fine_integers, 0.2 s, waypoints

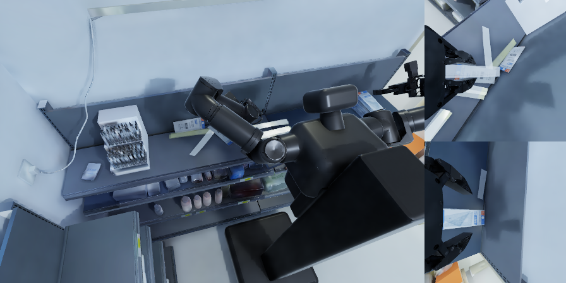R 382 -677 197, 71 2 -70, 7 -100 4, 103. L 399 244 107, 39 31 -86, 62 -79 -1, 38. Camera -367 512 1027, 59 -14 -80, -23 -97 0
38150,-67718,19740,28886,1199,12087,10300,39912,24450,10677,-27185,-9339,-7277,3796

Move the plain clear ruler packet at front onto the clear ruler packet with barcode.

38146,-67492,19696,28935,1197,12101,10300,39992,24454,10966,-27155,-9375,-7314,1933
